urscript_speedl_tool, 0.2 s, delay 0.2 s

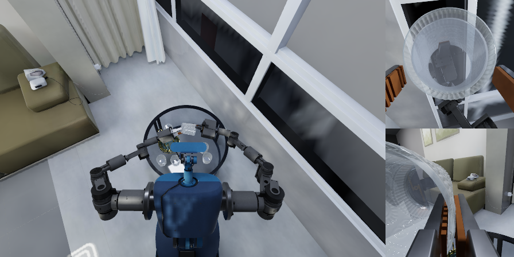R 34 1071 597, -98 -10 18, 17 11 98, 4. L -55 1076 557, 94 -15 31, -11 -98 -16, 68. Camera 1500, 2 88 47, 100 -2 0

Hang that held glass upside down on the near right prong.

speedl(in_tool([0.000, 0.000, 0.000, 0.00, 0.00, 0.00]), a=5) # right
rq_move(255) # right
speedl(in_tool([-0.002, -0.002, 0.004, 0.00, 0.00, 0.00]), a=5) # left
rq_move(9) # left
